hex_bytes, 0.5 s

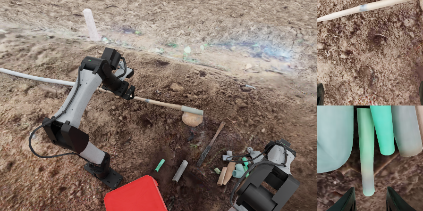R 436 831 293, 1 100 -4, 100 0 6, 34. L -162 584 598, 23 89 39, 86 1 -51, 98. Camera 1254, 0 75 66, 100 0 0

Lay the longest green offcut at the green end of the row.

7F780294880A808807A4D800800800800800800000
